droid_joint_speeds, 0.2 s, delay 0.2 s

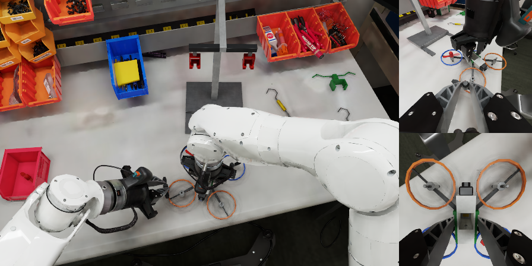R joints 49 -92 -57 -93 53 -13 51, 400 -8 40, 1 0 -100, 49 87 1, 39. L joints -56 -12 60 -120 -70 27 -39, 378 121 92, 22 -67 -71, -94 -34 4, 14. Camera 85 87 916, 46 -10 -88, -22 -98 0

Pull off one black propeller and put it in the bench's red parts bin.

[0.00, 0.00, 0.00, 0.00, 0.00, 0.00, 0.00, 1.00, 0.10, 0.17, -0.31, 0.21, 0.19, 0.49, -0.24, 1.00]
